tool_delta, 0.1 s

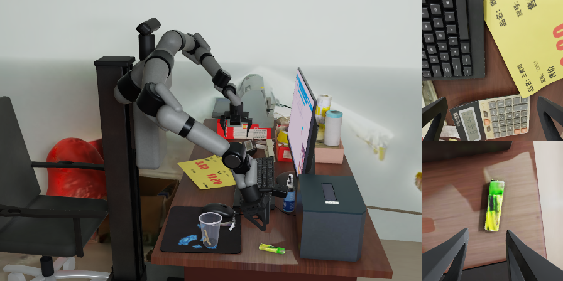R 160 741 1291, 39 91 -12, -31 1 -95, 38. L 106 679 1939, 1 100 0, -100 0 10, 89. Camera 823, 0 34 94, 100 0 0

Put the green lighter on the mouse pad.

R498502501500498499501
